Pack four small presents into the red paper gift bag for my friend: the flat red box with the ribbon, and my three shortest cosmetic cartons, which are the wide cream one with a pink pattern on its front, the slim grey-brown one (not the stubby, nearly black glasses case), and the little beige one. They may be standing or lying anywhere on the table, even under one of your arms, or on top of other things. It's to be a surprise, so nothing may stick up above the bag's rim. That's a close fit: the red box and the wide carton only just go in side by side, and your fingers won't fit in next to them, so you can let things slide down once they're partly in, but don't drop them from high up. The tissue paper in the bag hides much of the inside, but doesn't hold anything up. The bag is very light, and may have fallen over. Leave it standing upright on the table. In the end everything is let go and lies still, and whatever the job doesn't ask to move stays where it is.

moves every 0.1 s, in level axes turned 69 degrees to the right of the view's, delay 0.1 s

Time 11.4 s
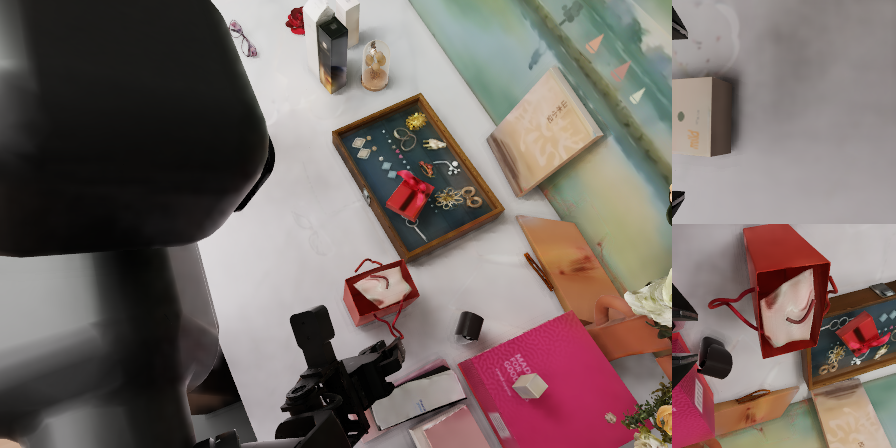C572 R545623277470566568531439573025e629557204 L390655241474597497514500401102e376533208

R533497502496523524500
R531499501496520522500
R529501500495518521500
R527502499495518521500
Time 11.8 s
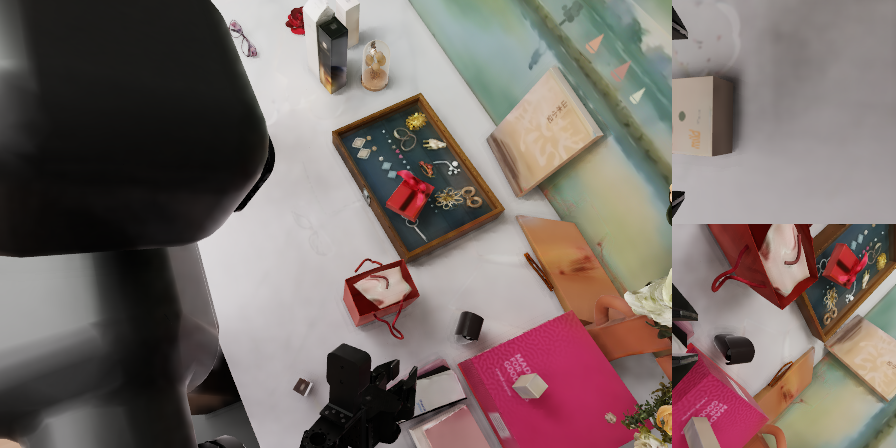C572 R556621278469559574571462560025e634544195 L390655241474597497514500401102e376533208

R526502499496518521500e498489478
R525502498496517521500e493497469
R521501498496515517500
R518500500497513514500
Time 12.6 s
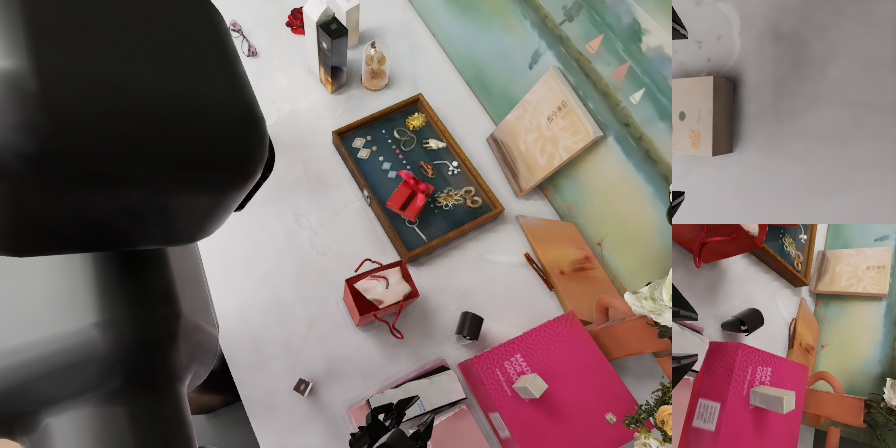C572 R568621278472553580594500533025e631540183 L390655241474597497514500401102e376533208

hold
hold
R499498501
R499498501
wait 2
L498505499
L496509499
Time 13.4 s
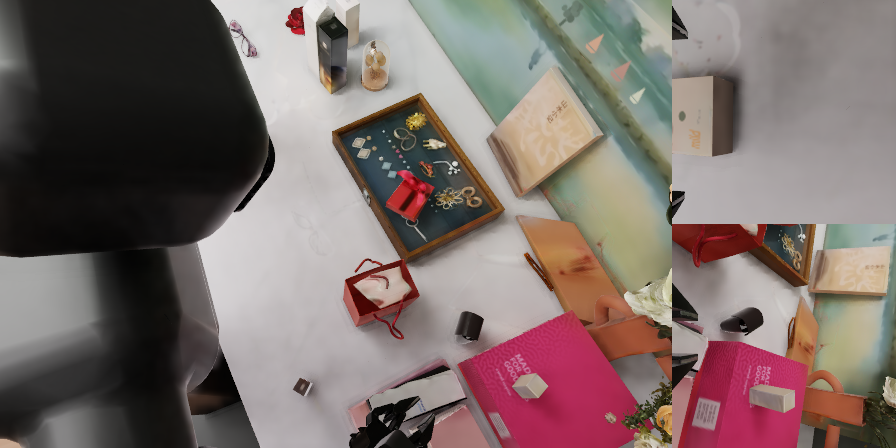C572 R568621278472553580594500533025e631540182 L390656241475597497514500401102e376534207

L493518499
L491526499
L496529497
L495525502
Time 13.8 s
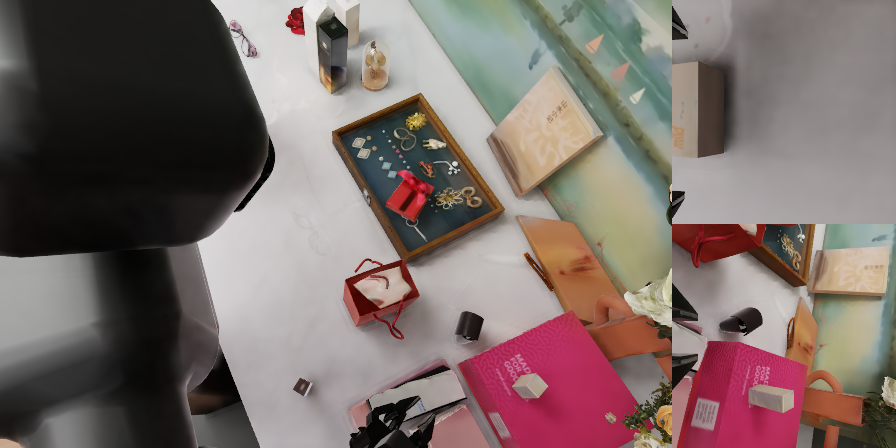C572 R568621278472553580594500533025e631540183 L386665240474597497513500401102e378541204

L497518501
L498511500
L498506501
L499504500
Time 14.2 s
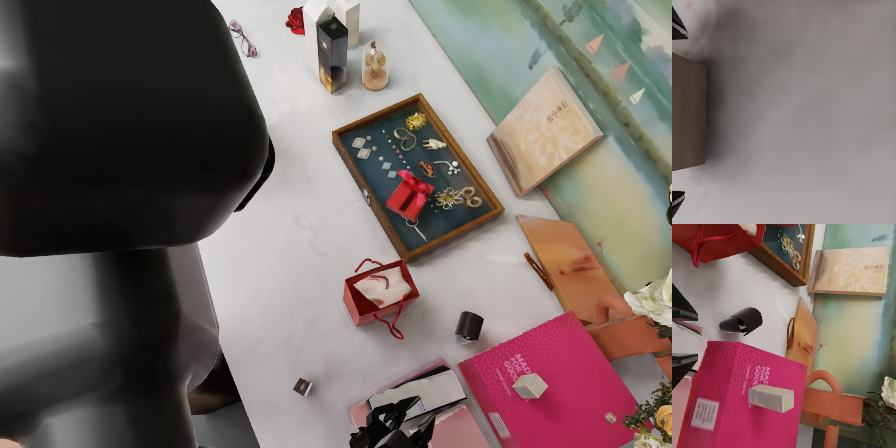C572 R568621278472553580594500533025e631540183 L385670240474597497514500401102e380547201

hold
hold
hold
hold
L501500500500500500461
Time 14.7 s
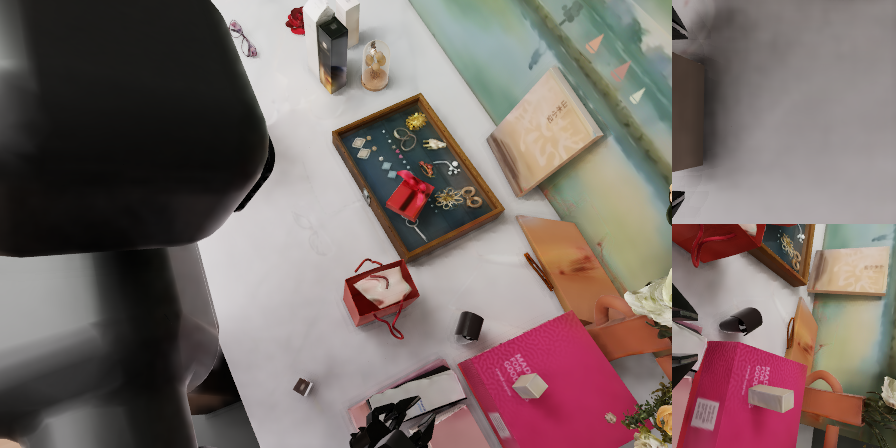C572 R568621278472553580594500533025e631540183 L385671240474597497514500401102e380547201

L500500500500500500461
L500500500500500500471
L500500500500500500488
L500500500500500500488
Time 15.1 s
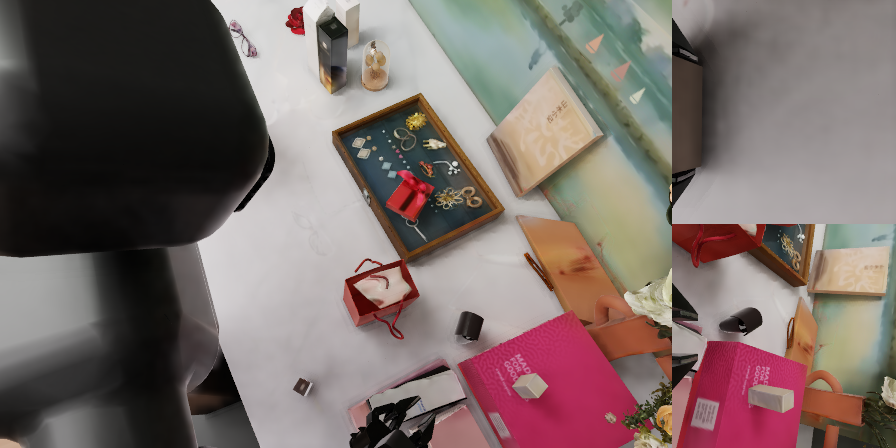C572 R568621278472553580594500533025e631540183 L385671240474597497514500401076e379545202

L500500500500500500488
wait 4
L500492500
L500485500
L504467503500501499490
L508465504500501497490
L507468506
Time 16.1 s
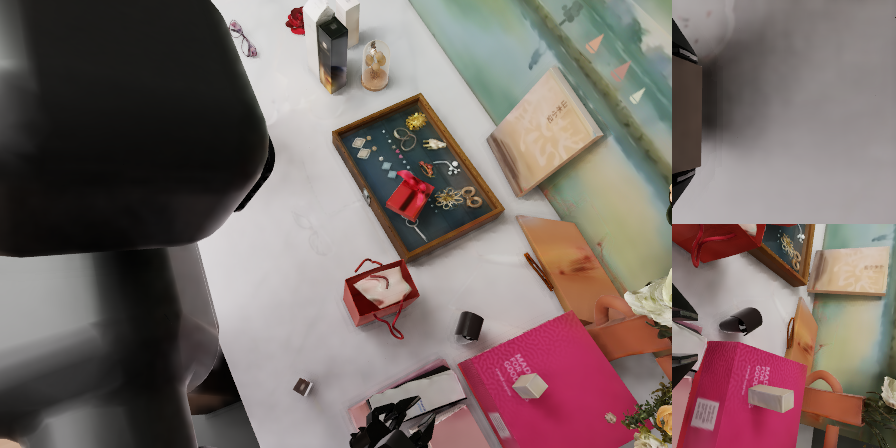C572 R568621278472553580594500533025e631540183 L387660241477597497516501401076e377533212

L517461504499503496490
L524447509500503493490
L531443517502503490490
L533445514501501489490
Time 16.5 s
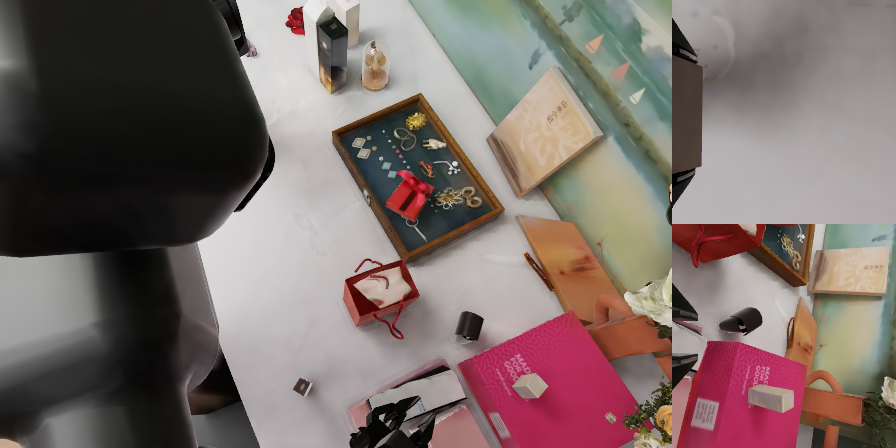C572 R568621278472553580594500533025e631540183 L397642243488599497513498401076e380507232

L534445514501501489490
L535445513501502489490
L538449515502502488490
L542453516502501487490
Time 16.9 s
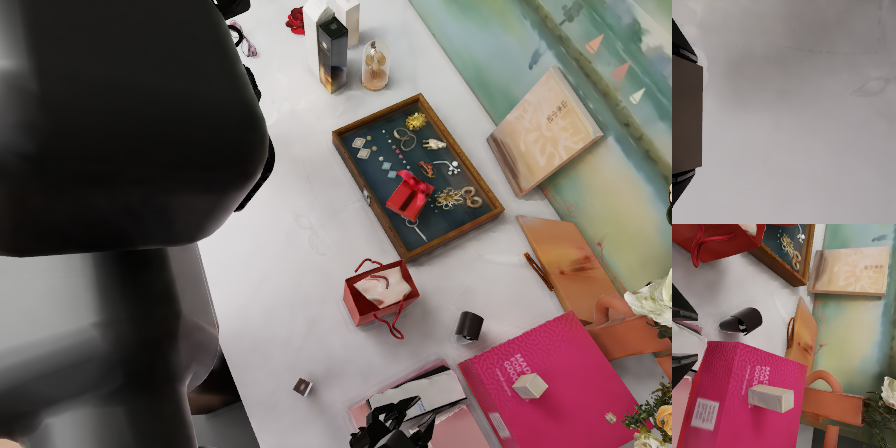C572 R568621278472553580594500533025e631540183 L413620249505600498511497401076e388485232

L550464518502501485490
L556474521502502483490
L561486522502503480490
L563494523502503480490
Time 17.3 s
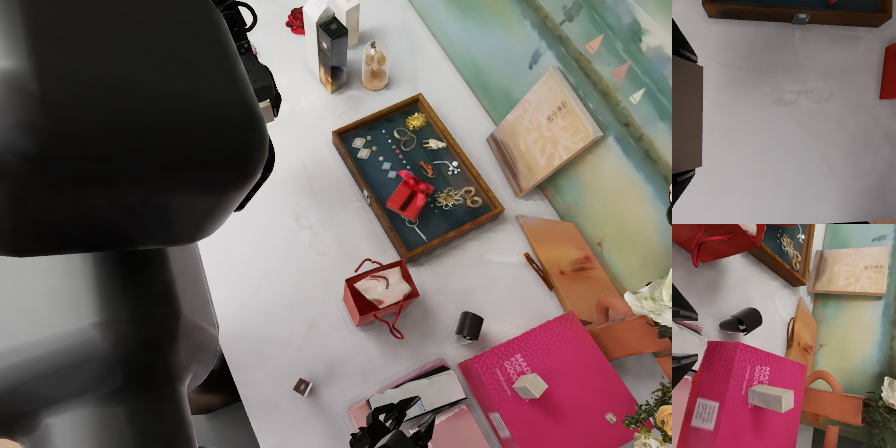C572 R568621278472553580594500533025e631540183 L436609256530595499508496400076e389482228

L563498521501502480490
L563499521502502480490
L563499521502502480490
L562499519501502480490
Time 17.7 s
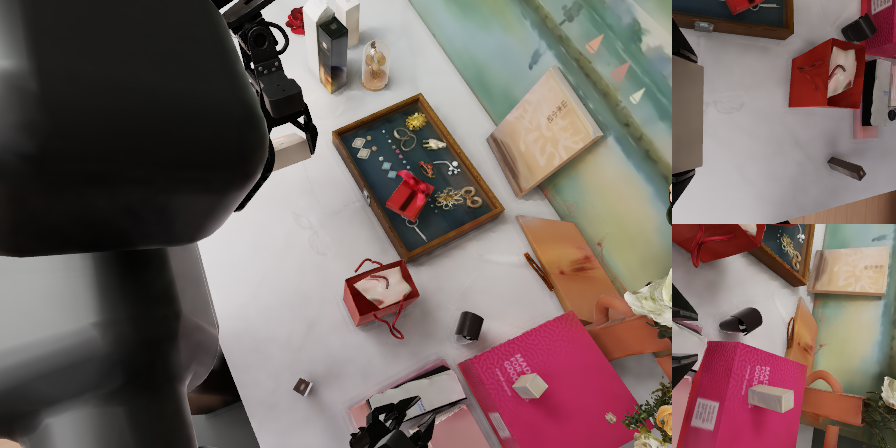C572 R568621278472553580594500533025e631540183 L462608265556583499504497400076e381501229

L537499512501501488490
L527500510500500491490e503516517
L527499509500501491490e510498533
L543501511500502486490
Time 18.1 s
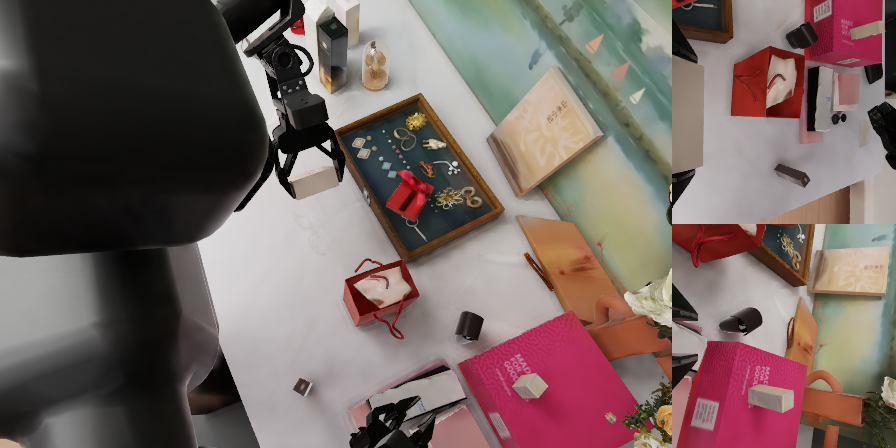C572 R568621278472553580594500533025e631540183 L477607270570572500503498400076e380517236

L556502515500502482490
L562503516500503481490
L560504514500503481490
L559503515500503482490
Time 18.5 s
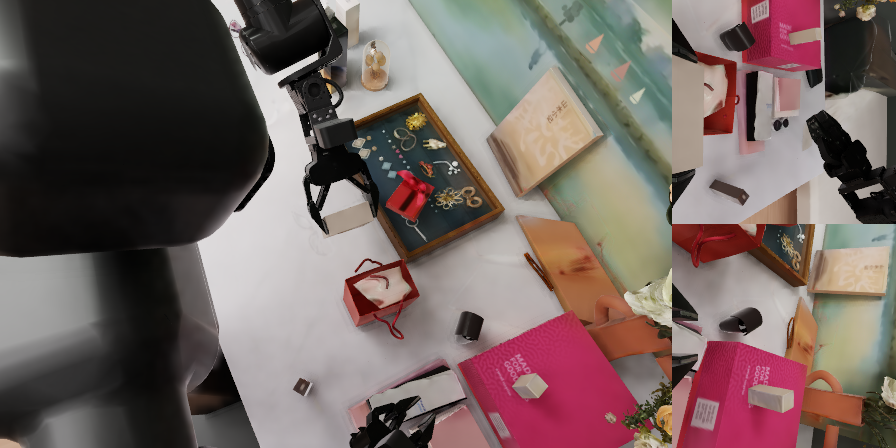C572 R568621278472553580594500533025e631540183 L501606278587550499499500400076e391523257

L549503513500502485490
L541501511500501487490
L526502507499501492490
L517501504500501495490
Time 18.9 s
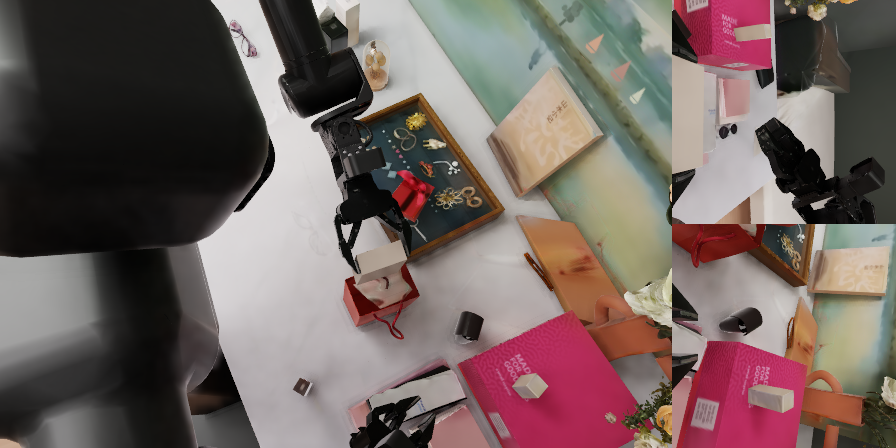C572 R568621278472553580594500533025e631540183 L518607283594533497497500400076e403533268

L508499502
L503499500
hold
hold
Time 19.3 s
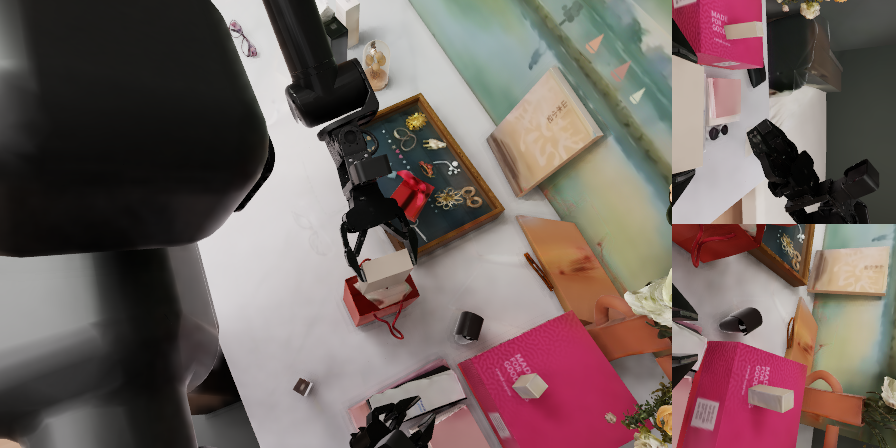C572 R568621278472553580594500533025e631540183 L520607283595531497497500400076e405537269

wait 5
L500507500
L500514500
L499521499
L499523499
L497525499
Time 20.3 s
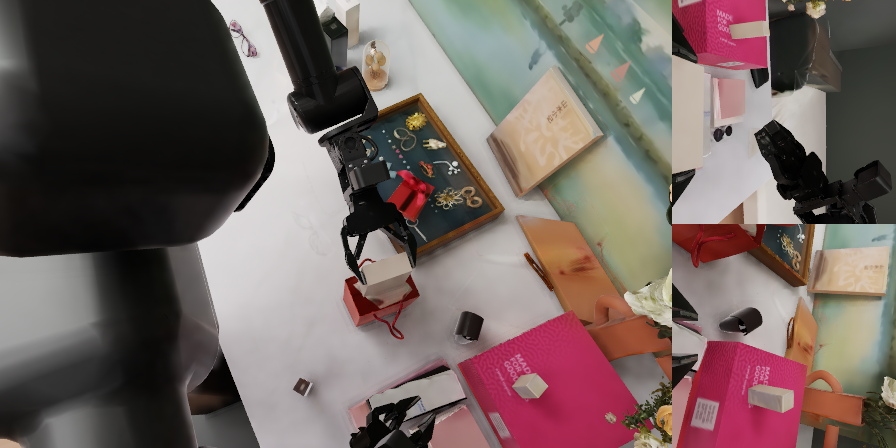C572 R568621278472553580594500533025e631540183 L520614284595531497497500400076e407541269

L497524499
L498515500
L499513500
L500514500
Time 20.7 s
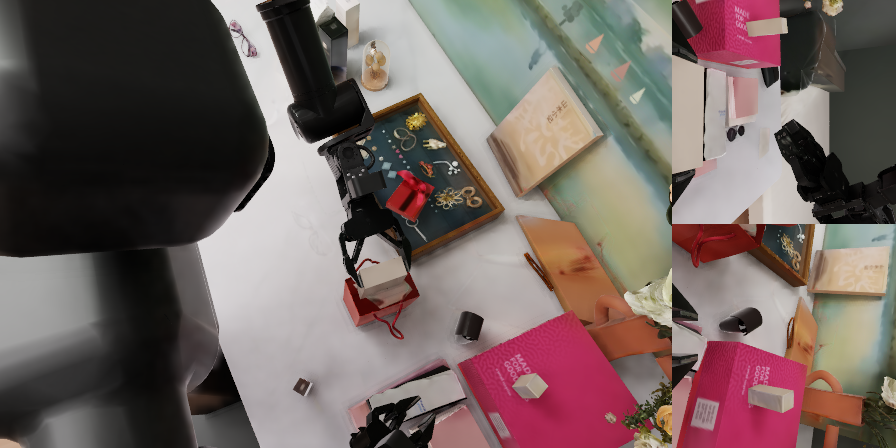C572 R568621278472553580594500533025e631540183 L519621284595531497497500400076e409546269

L499516499
L499509499
L500507500
L501507500
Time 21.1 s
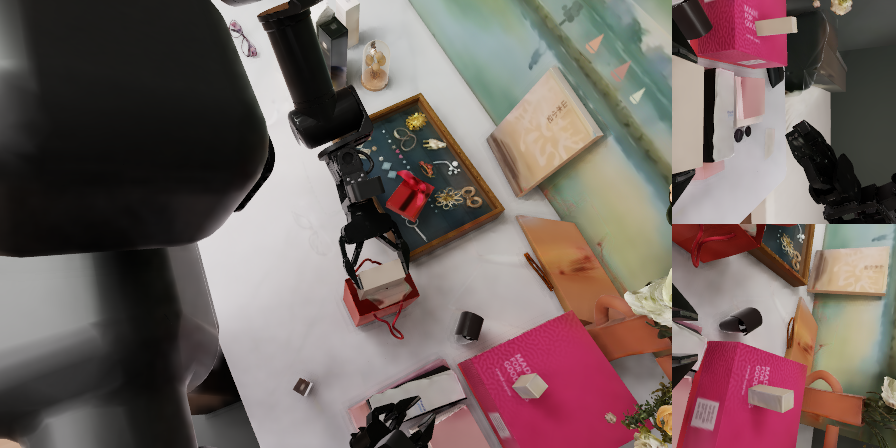C572 R568621278472553580594500533025e631540183 L518625284595531497497500400076e411549269

L500508499
L500507499
L501507499
L501507500
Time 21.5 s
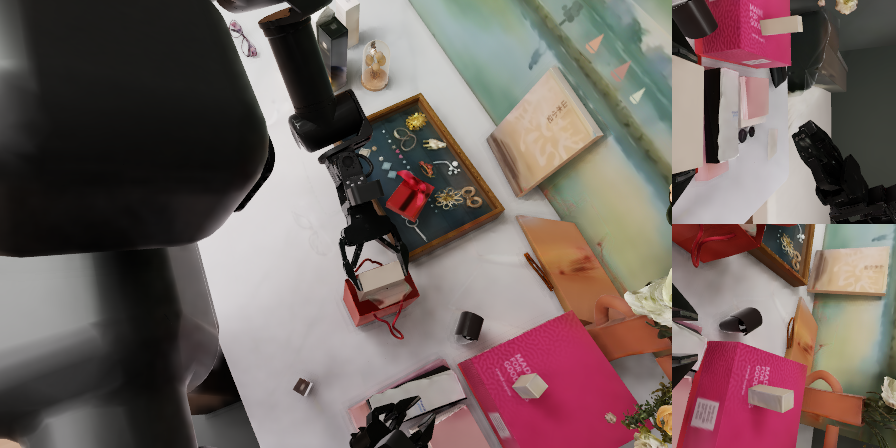C572 R568621278472553580594500533025e631540183 L518628284595531497497500400076e412551268

L500506500
L500503500
hold
hold
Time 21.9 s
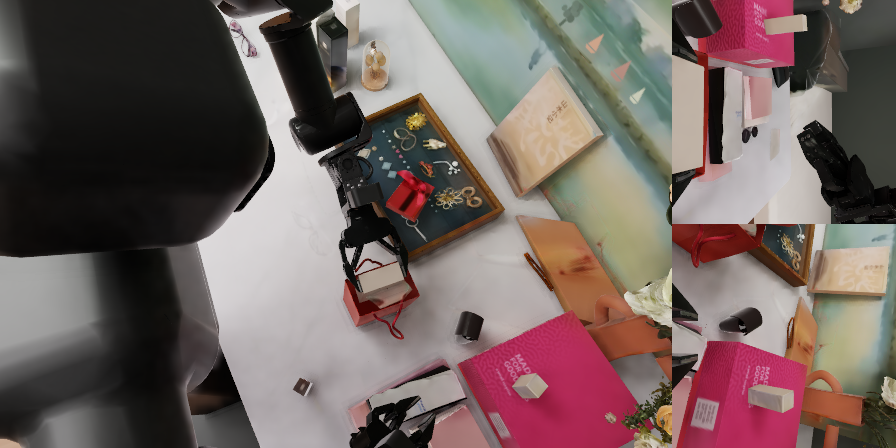C572 R568621278472553580594500533025e631540183 L518630284595531497497500400076e413553268

hold
L500499499500500500514
L500500500500500500512
L500500500500500500509
hold
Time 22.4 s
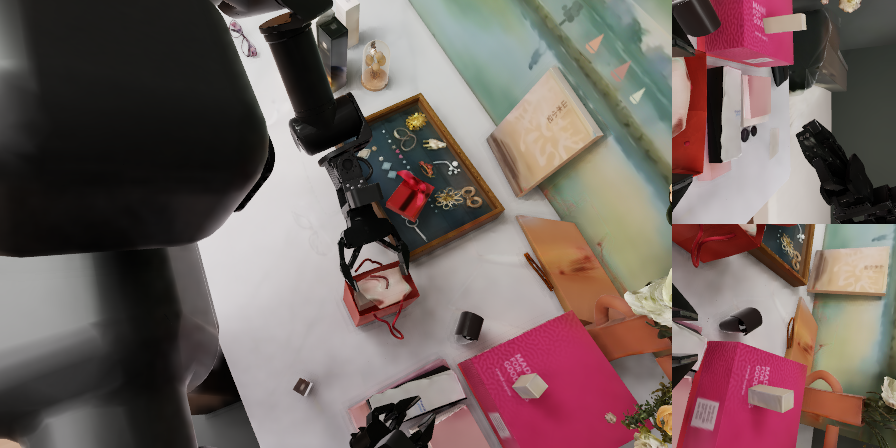C572 R568621278472553580594500533025e631540183 L518630284595531497497500400086e413553268

hold
hold
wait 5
L497494500
L493487500
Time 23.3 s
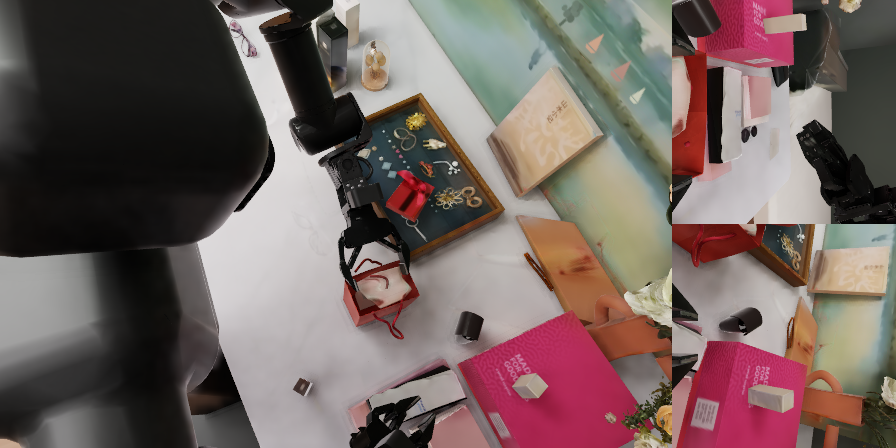C572 R568621278472553580594500533025e631540183 L518629283595531497497500400086e411550268

L483476503502501503500
L475467504503503506500
L475480512508507515500
L477500516513510522500
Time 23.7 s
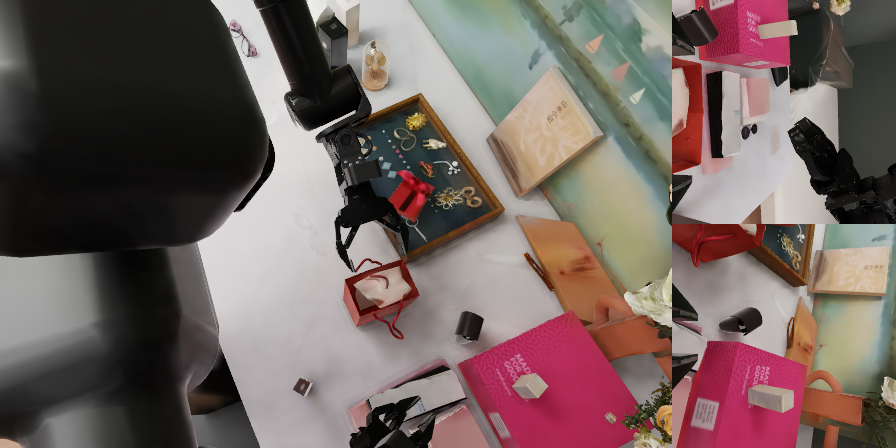C572 R568621278472553580594500533025e631540183 L509621285590542494491504400086e406538269

L480508519514512524500
L480512518514512525500
L481512518514512525500
L481513518513512524500
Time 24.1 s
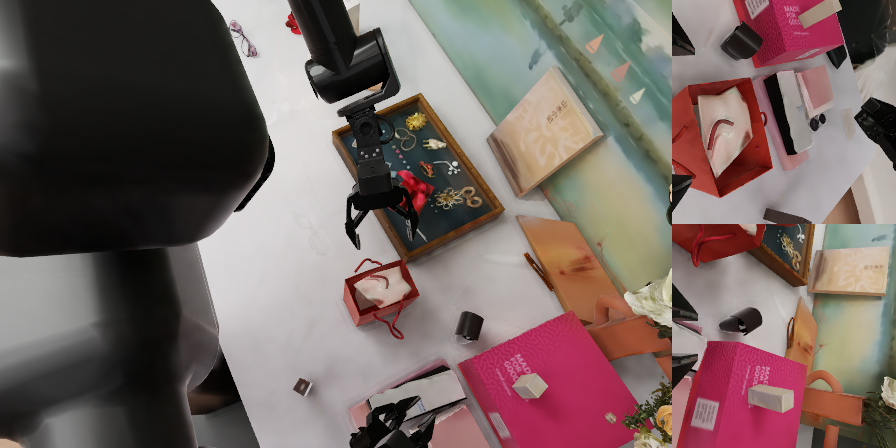C572 R568621278472553580594500533025e631540183 L501626292568573492470517406086e410523274

L481514518514512524500
L480514517514512525500
L480513517513512525500
L480513517513512525500e537487512
